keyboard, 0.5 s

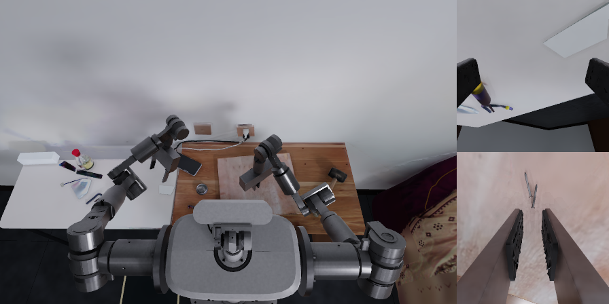R 109 1198 519, 1 100 0, 82 -1 57, 15. L -364 1173 582, -36 87 -35, 70 0 -72, 93. Camera 1251, -2 86 51, 100 2 0

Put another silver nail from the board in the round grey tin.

R> d1 f24 s2 x2
